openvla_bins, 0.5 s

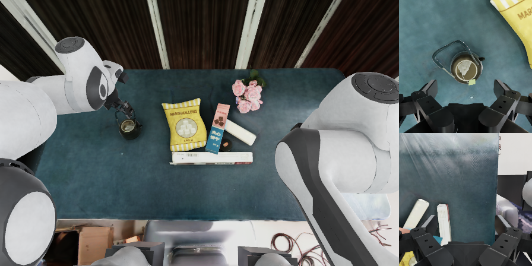R 261 76 602, 2 44 90, -4 90 -43, 85. L -303 -81 815, 2 39 92, 91 37 -17, 85. Camera 872, -1 -41 -91

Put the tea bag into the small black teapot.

128 128 128 128 128 128 255 128 128 128 128 128 128 255
